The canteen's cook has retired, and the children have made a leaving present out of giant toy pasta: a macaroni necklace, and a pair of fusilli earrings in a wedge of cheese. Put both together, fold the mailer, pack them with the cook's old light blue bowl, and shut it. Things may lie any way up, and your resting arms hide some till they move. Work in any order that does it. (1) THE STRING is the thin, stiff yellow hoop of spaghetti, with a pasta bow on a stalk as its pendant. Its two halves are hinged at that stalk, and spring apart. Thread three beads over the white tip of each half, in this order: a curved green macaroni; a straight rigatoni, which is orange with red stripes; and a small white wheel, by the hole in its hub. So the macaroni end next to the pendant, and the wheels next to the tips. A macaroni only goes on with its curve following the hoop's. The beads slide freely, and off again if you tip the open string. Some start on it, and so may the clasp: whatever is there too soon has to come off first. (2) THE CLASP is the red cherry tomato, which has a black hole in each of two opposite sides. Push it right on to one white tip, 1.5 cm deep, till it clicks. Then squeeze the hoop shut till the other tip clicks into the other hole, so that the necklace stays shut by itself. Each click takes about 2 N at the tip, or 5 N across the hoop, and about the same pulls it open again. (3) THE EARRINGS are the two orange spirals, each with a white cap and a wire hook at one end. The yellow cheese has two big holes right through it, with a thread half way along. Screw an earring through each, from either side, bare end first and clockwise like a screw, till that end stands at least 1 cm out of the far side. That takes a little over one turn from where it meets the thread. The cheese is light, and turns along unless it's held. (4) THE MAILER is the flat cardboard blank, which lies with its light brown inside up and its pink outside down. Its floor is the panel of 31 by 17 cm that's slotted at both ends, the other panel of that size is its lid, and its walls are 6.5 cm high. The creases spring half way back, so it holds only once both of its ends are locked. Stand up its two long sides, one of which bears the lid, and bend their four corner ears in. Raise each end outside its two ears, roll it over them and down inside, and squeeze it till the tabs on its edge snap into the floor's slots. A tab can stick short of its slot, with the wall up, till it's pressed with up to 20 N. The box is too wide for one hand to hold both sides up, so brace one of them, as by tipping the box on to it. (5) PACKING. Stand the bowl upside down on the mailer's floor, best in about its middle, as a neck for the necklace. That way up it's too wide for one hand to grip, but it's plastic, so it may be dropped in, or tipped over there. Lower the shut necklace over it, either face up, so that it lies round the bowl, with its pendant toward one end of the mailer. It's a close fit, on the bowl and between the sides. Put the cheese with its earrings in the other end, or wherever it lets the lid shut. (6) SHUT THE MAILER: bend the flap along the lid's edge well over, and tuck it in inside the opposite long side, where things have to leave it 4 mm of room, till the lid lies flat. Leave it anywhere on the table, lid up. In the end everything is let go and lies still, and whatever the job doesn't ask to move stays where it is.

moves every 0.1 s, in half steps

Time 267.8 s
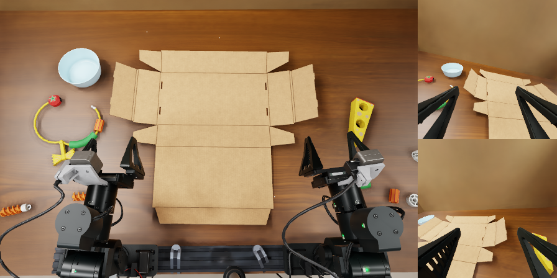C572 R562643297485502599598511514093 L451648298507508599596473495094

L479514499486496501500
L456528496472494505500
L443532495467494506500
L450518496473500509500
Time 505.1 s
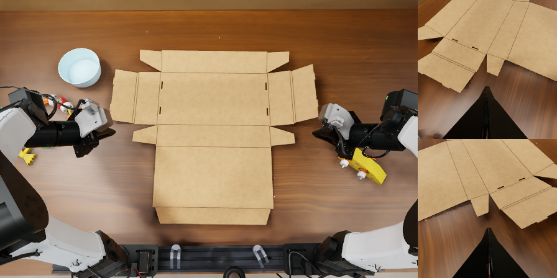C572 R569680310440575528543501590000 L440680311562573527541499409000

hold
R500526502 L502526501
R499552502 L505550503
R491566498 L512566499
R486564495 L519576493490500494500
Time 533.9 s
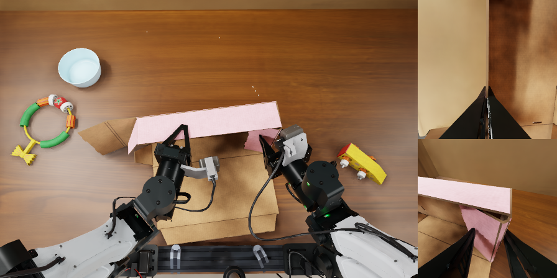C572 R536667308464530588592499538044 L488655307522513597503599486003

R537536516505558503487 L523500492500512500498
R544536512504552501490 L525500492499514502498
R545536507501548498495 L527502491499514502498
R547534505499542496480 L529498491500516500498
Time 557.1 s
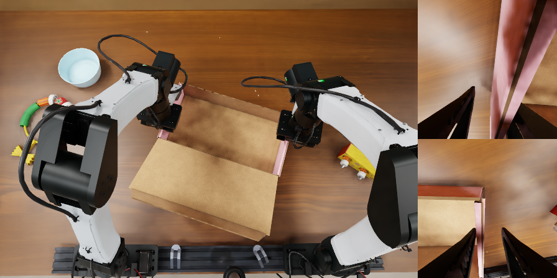C572 R555686309503600495596495472043 L470694322496600499597504474041

R486486510507498504500 L528480512506502490500
R488492503 L518484508502502493500
R492496502 L514486505502500493500
R494498501 L511490503
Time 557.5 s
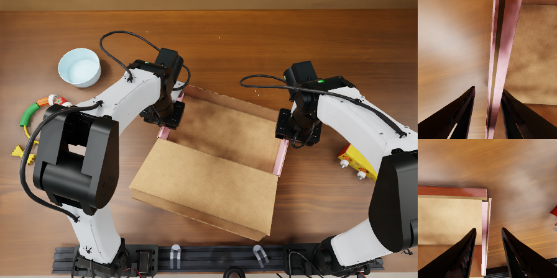C572 R554685310503600497596496473043 L473692323498600500596502474041

R494498501 L506494501
R496498501 L502496500
R497498503 L500498498
hold
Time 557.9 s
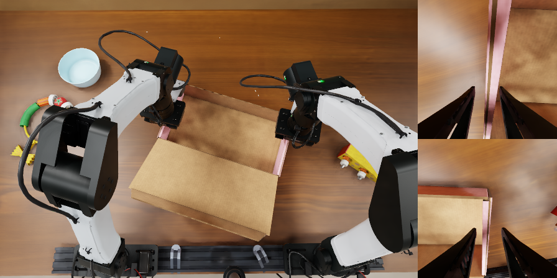C572 R554685310503600497596497473043 L473692323499600501597501474041

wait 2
L497502497
L497502497
hold
L497502497
L499504496
L499502496
L499504496
L499504496
L499504496
L500502498
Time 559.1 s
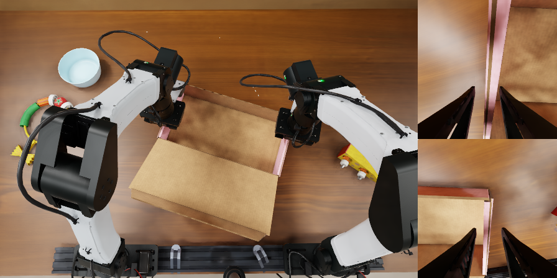C572 R554685310502600497596497473043 L473691323499600501597501474041

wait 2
R501468498 L500470500
R501438498 L500440500
R510420500504494501500 L502412510
R519416502508486500500 L509396527512500497500
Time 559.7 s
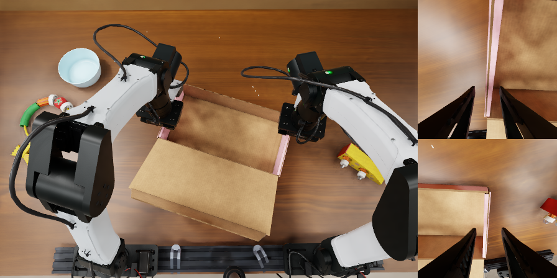C572 R554675309502600497597497475043 L472684320498600496596501474041

R541448492506472499500 L489404540512504499500
R561480487505460495500 L471420548511506503500
R570500483501458494507 L447454560512508505500
R567512471496458491507 L428480567511510510500
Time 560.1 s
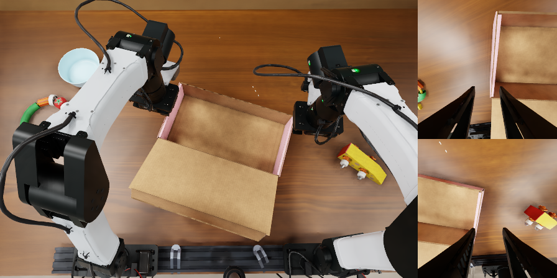C572 R559669309502600502599499489046 L471672324499600501596501472041

R563518470495460489500 L415498566507512513500
R548516476496470491500 L438508548503512512500
R548514476498472490500 L437518546499514513500
R553514474498470490500 L430518552499514513500
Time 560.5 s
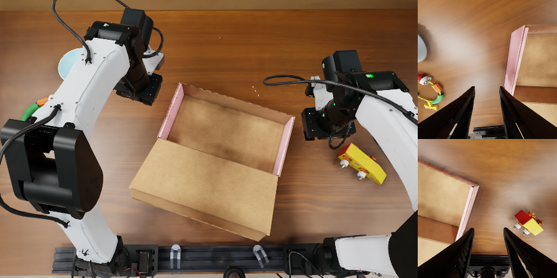C572 R566670307503600503600497509049 L460670332495600506595507469041

R561516471498468490500 L420518561501514514500
R547514474496476491500 L433516545501510512500
R547516474496474491507 L435516547499512513500
R551516473496472491507 L429516556501512514500
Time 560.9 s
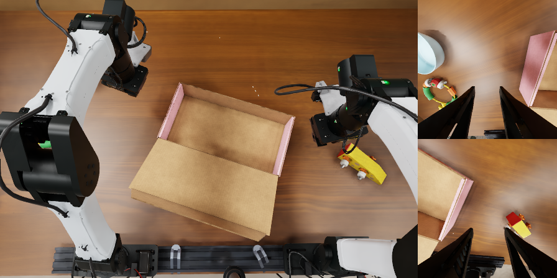C572 R572670306505600505597494522054 L450671339491599508593511465041

R560518469496468491500 L420518561501514514500
R545516473496474491500 L432520543499510513500
R544516471494472491500 L431518546501512512500
R548516470494470491500 L427518553501512512500
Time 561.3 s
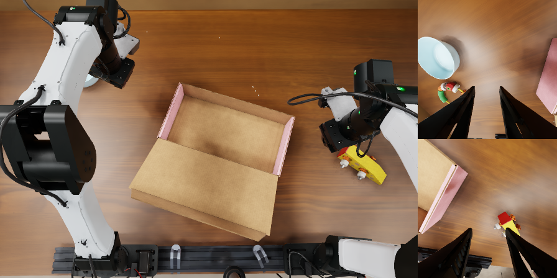C572 R578670304506600507593492536055 L441671346487599510591516461041

R556518468496468491500 L418520561501514514500
R540518472496476493500 L433522545499510513500
R540518472494474493507 L432522541499510513500
R544518471494472493507 L426518549501512512500
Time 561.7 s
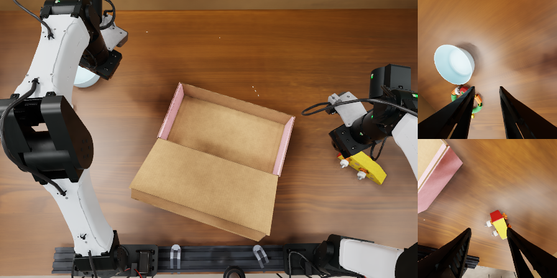C572 R584670303508599510587489548060 L431671353483598514588521458041

R552518467494468493500 L421520555501512512500
R537518468495474495500 L430522540499510511500
R540518470495470495500 L453524520494506508500
R542520469495468495500 L476522510493506506500
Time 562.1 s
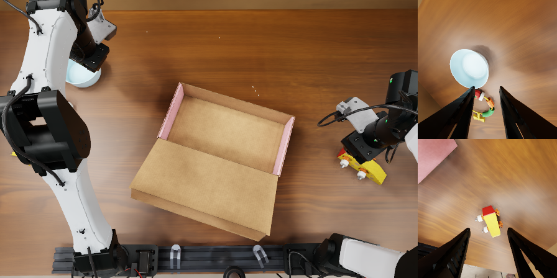C572 R592671301510599512579485559062 L423672358480597516586525456041

R543520467493466496500 L483520508495504505500
R526518471493474498500 L485522508
R520518474494476499507 L485522508
R519518475496480501507 L485522508
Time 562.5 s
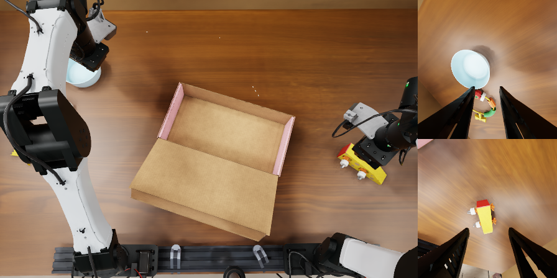C572 R597671299511599513570483570067 L423672358480597516585525454041

R519518475496482501500 L487520505
R516518473494484501500 L490512502
R513518476494486501500 L494502501
R515520476497486503500 L499498502
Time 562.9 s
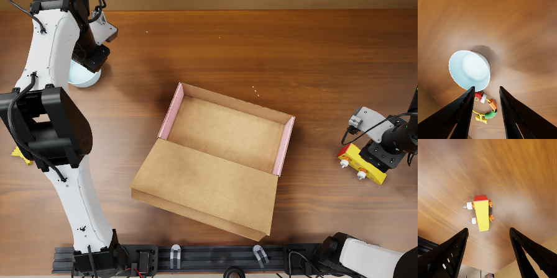C572 R600671298511598514563482575068 L422674359479597514585526453041

R515520476497488503500 L498498500
R508520475495490503500
R501518479495494503500
R497518480495498505500
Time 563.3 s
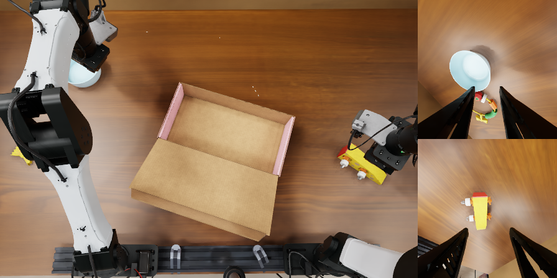C572 R602671298511598514559482579068 L422674359479597514584526453041

R497518480495502505500
R497518480495502505500
R497518480495504505500
R496514484
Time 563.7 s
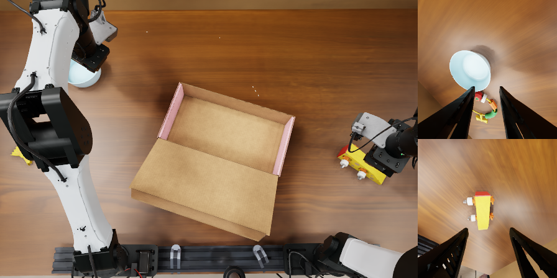C572 R602672296510599513559484579068 L422674359479597514585526453041

R498508492
R499504496
hold
hold
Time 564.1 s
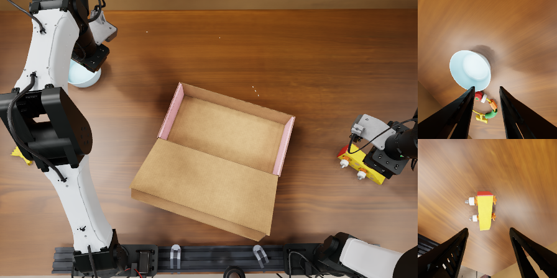C572 R602673295509599512560485579068 L422674359478597514585526453041

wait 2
L496524501
L494542501
L493554496496500499500
L496542491493500498500
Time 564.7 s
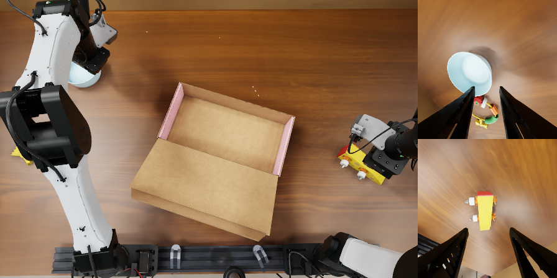C572 R602673295509599512560485579068 L421678360478596516585527454041

L499540494493500498500
L499542496493500498500
L501544496493500498500
L501544494493500498500
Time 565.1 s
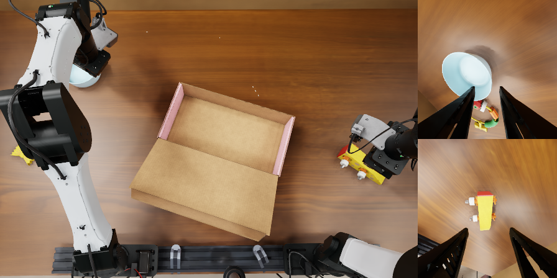C572 R602673295509599512560485578068 L420682360478597514585526454041

L501538494493500498500
L501536496493502498500
L501536496493502498500
L501534498
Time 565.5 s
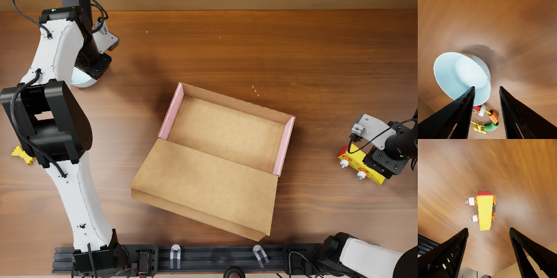C572 R602673295509599512560485578068 L419686360478597512585525453041

L501526498
L503520497
L503518495
L505518495
L505518495
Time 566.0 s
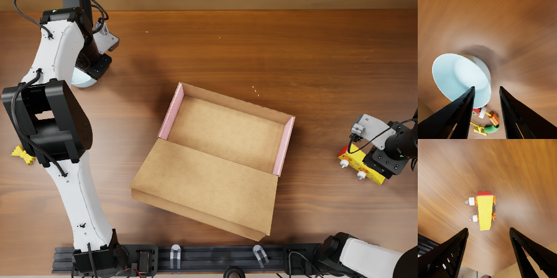C572 R602673295509599512560485578068 L419687360478597513585525453041

L505518495
L503514495
L503510497
L502504500
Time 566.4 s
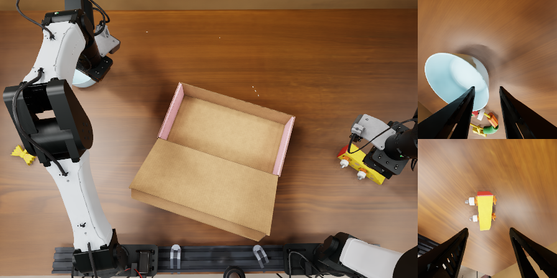C572 R602673295509599512560485578068 L419689359479597511585524453041

hold
hold
hold
L502500500500500500460
L502500500500500500460
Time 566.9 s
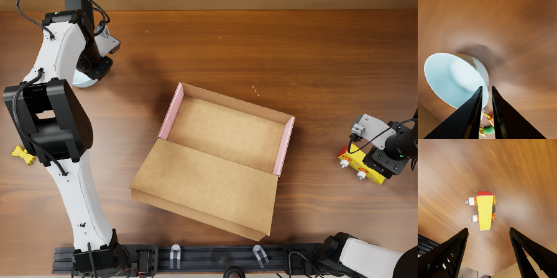C572 R602673295509599512560485578068 L419689359479597511585524453017

L504460499502500500483
L505420497
L531388490507498488500
L555364499519496477500
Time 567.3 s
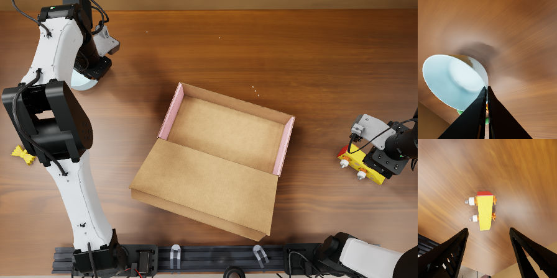C572 R602673295509599512560485578068 L421685355483598504586517451004

L572368493523494470497
L582368496529492466497
L590380490526494465497
L573416486516496473497
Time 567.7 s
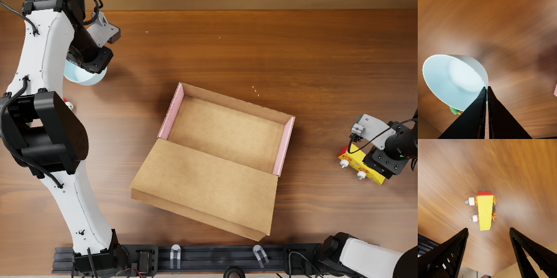C572 R602673295509599512560485578068 L431671353498599512589508455004

L575434479510496473497
L580438472509494469497
L588428466510494465497
L595416466511494462497
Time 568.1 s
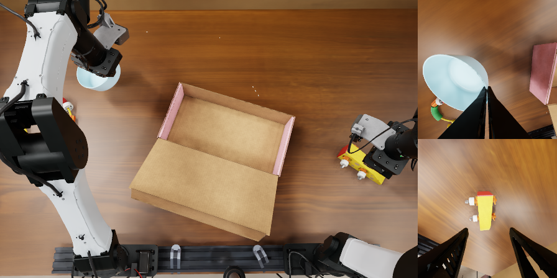C572 R602673295509599512560485578068 L439669349510599511590496456004

L599414467511496460497
L597422468509496461497
L598430464505496460497
L600432461502496458497
